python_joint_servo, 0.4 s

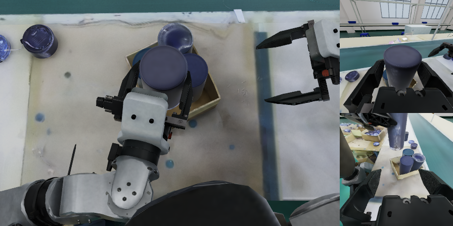R joints 4 -72 -19 -4 51 11 81, 217 -195 194, 23 88 -40, 96 -27 -3, 81. L joints -56 35 -42 -53 -90 39 76, 256 -41 247, 82 -55 -18, -56 -83 0, 63. Camera 98 9 717, 21 -8 -97, -35 -94 0
right.servo_j([0.071, -1.257, -0.334, -0.062, 0.889, 0.191, 1.416])
right.gripper.move(0.081)
left.servo_j([-0.978, 0.604, -0.737, -0.926, -1.566, 0.672, 1.323])
left.gripper.move(0.063)

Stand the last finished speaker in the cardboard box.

right.gripper.move(0.082)
left.servo_j([-0.814, 0.618, -0.814, -0.923, -1.302, 0.657, 1.161])
left.gripper.move(0.048)
